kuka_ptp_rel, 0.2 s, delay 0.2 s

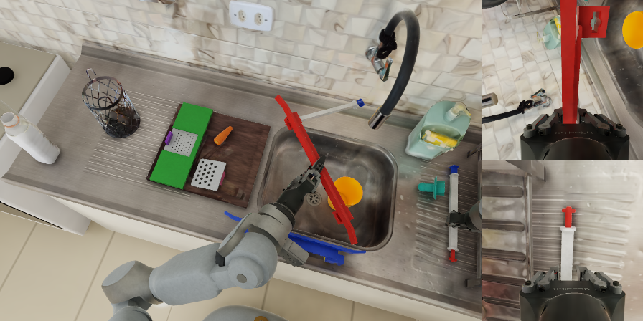R joints 64 64 -147 90 -29 32 -11, 525 -416 140, 17 -17 -97, -1 99 -17, 29. L joints 46 -63 9 -133 86 20 64, 517 5 346, 91 -36 -22, -9 34 -93, 22. Camera 173 102 1025, 40 11 -91, 27 -96 0

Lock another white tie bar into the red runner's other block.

R: PTP_REL {A1 0.00, A2 0.00, A3 0.00, A4 -0.01, A5 -0.05, A6 -0.01, A7 0.05}
R: GRIP(0.0)
L: GRIP(0.0)
